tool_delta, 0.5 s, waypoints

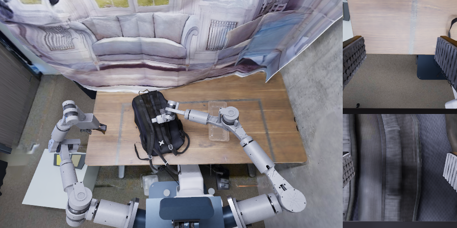R -74 1186 525, -15 91 39, 96 4 28, 81. L -426 1033 373, 0 100 0, 100 0 3, 67. Camera 1322, -1 91 42, 100 1 0

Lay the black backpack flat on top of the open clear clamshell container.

R493502548499500501500 L500500500500500500503
